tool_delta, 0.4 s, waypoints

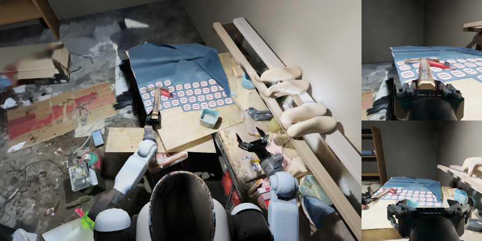R 310 935 462, -30 25 92, 95 -1 31, 103. L -156 1150 698, 6 28 96, 100 0 -6, 40. Camera 1171, 0 88 48, 100 0 0

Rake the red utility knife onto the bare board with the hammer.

L481527445490500503460
